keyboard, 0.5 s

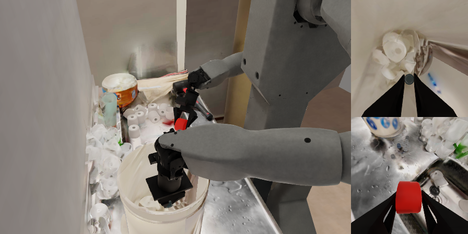R 26 695 916, -32 71 -62, -89 0 46, 52. L -21 607 453, -5 99 10, 92 1 40, 21. Base. Camera 909, 0 58 81, 100 0 0

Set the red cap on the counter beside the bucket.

R> d27 f2 s70 q8 l1 x40 L> f55 s12 k9 e4 l4 x21
